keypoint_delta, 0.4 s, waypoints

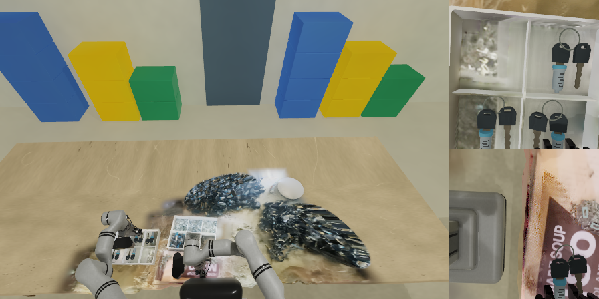R -91 1176 276, 8 100 1, -12 0 99, 23. L -474 1182 457, -1 99 17, -100 1 -7, 21. Camera 1208, 1 73 68, 100 -1 0

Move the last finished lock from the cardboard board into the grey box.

R499480499501500496500499507 L499476500507500500498499499
